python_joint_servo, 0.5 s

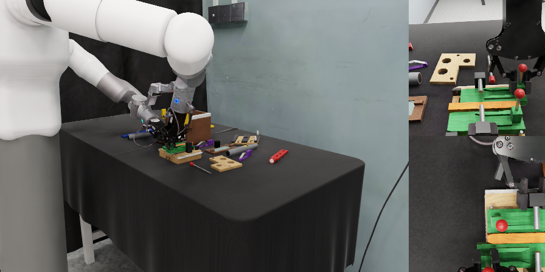R joints 66 54 -87 -105 27 39 47, 355 -117 58, 0 41 -91, 100 -1 -1, 11. L joints -66 27 113 -61 -65 -28 -39, 410 -48 47, -1 -95 -31, -100 1 0, 16. Camera -209 -975 360, 61 75 -26, 77 -63 -1
right.servo_j([1.147, 0.936, -1.526, -1.829, 0.472, 0.681, 0.819])
right.gripper.move(0.011)
left.servo_j([-1.156, 0.468, 1.980, -1.067, -1.141, -0.482, -0.675])
left.gripper.move(0.016)

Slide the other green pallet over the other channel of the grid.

right.servo_j([1.158, 0.906, -1.527, -1.776, 0.465, 0.661, 0.840])
right.gripper.move(0.000)
left.gripper.move(0.000)
